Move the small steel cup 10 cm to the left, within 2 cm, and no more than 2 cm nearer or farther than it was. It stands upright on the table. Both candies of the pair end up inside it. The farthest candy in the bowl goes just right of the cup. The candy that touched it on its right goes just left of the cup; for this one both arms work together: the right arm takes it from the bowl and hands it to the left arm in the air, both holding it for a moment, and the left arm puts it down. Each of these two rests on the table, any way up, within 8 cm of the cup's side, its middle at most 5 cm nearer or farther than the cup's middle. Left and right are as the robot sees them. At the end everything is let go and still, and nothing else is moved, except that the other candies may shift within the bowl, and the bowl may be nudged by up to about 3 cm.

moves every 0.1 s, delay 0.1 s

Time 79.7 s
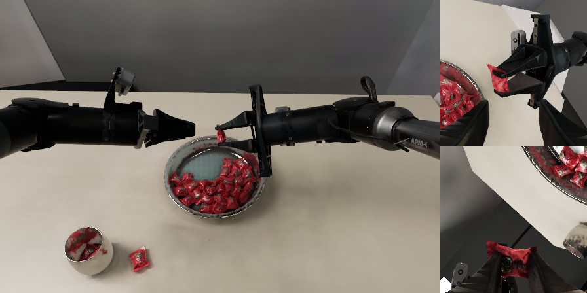C549 R497602351408537512515563424023 L488595345590532529543431442044

R493487492497501508490 L510508504
R493488492498501507490 L510508504499499499500
R493489492498500506490 L510508504499499499500
R493490493499500505490 L509508503
R494492493500499504490 L507507502
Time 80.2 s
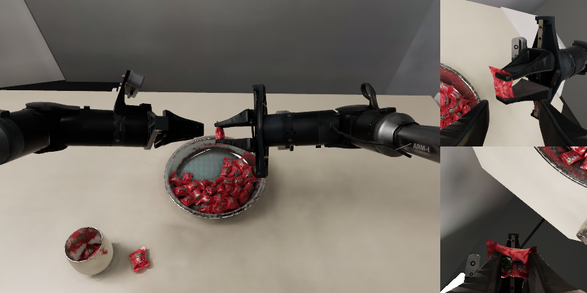C549 R496600351406530515506560420023 L492596346590531530543430443044

R496493494500498503490 L504506501
R497493494 L503506501
R496493494 L503506500
R496494494 L503506500
R496494494 L503506500
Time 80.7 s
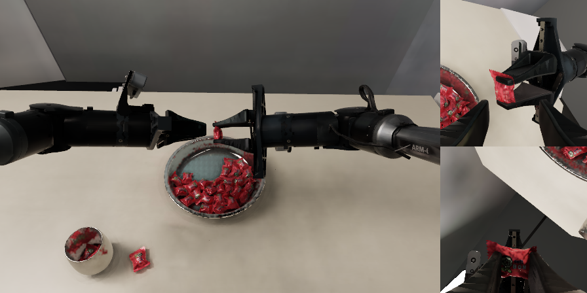C549 R495599350405529515505560420023 L493597346590530531543430443044

R496494494 L502506500
R496494495 L502506500
R497494495 L502505500
R497494495 L502504500
R496494495 L502504500
R496494494 L502504500
R496494494 L501504500
R497494495 L501504500
R497494495 L501503500
R496494495 L501503500
R496494494 L501503500
R496494494 L501503500
R497494495 L501503500
R497494495 L501503500
R496494495 L501502500
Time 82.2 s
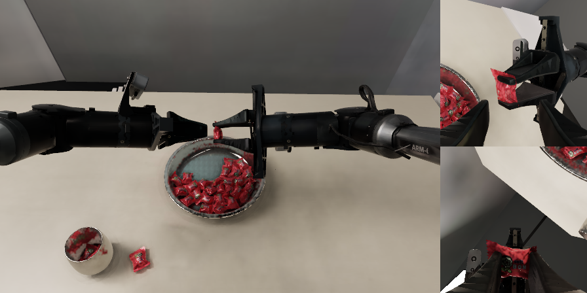C549 R495599350405529515505560420023 L493597347590531530543430444044

R496494494
R496494494
R497494495
R497494495
R498497497500499501490 L505504503500501499500
R499499499500500500490 L510507507499503499500
R500500500 L511507508499503499500
L511504506500503499500
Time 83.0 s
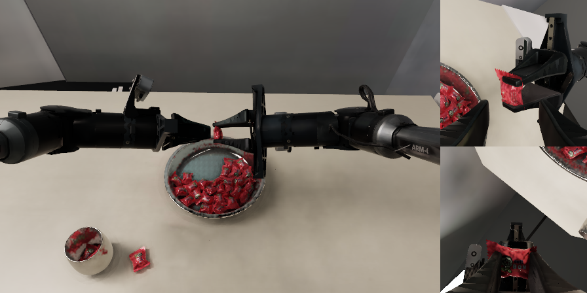C549 R495599350405529515505560420023 L495600348590531529542429444044

L510501503
L510500502
L509500502
L506499503
L506499503
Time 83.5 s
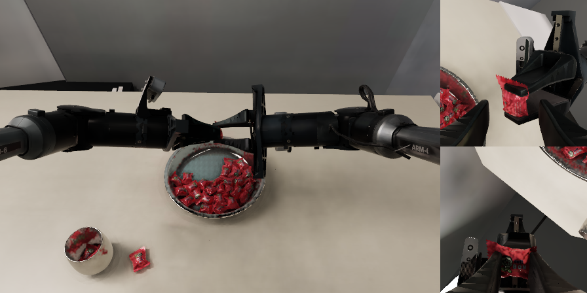C549 R495599350405529515505560420023 L499602349591531527541428443044

L507499503
L506499502
L504499502
L501498502
L500498501
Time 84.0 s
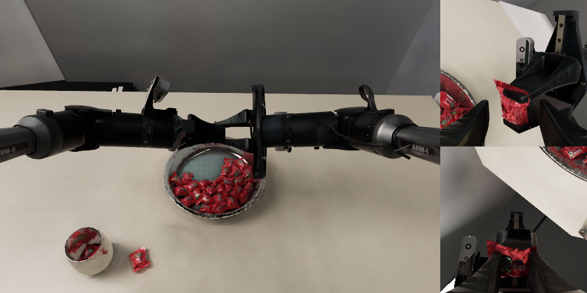C549 R495599350405529515505560420023 L501602350591531527541428443044

L500498501
L500498501
L500498501
L500498501
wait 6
L500500500500501499460
L500500500500501499460
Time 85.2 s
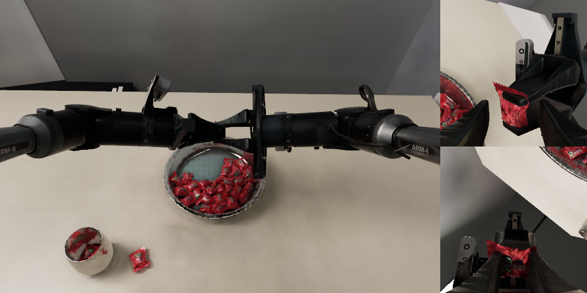C549 R495599350405529515505560420023 L501602350591530527540429443037

L500500500500501500471
L500499499500501500479
L500499499500501499479
L499499499500500499479
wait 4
R499500499500500500532
R499500499500500500532
R499500499500500500526
